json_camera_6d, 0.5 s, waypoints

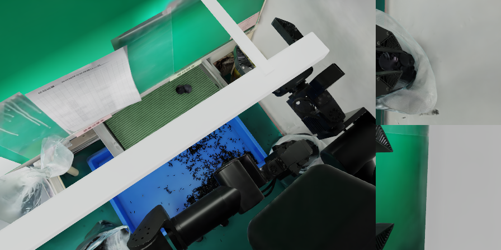R 136 -210 701, -60 -79 11, 80 -59 13, 103. L 363 82 1034, 67 -23 71, 54 80 -25, 31. Camera 1214, 0 -30 -95
{"right": {"position": [0.136, -0.210, 0.701], "rotation": [0.043, -0.168, -0.985, 0.799, -0.586, 0.135], "gripper": 0.103}, "left": {"position": [0.363, 0.082, 1.034], "rotation": [0.507, -0.554, -0.660, 0.544, 0.800, -0.254], "gripper": 0.031}}

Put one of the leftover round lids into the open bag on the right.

{"right": {"position": [0.136, -0.210, 0.701], "rotation": [0.042, -0.170, -0.985, 0.798, -0.587, 0.135], "gripper": 0.103}, "left": {"position": [0.364, 0.082, 1.032], "rotation": [0.505, -0.554, -0.662, 0.543, 0.800, -0.255], "gripper": 0.046}}
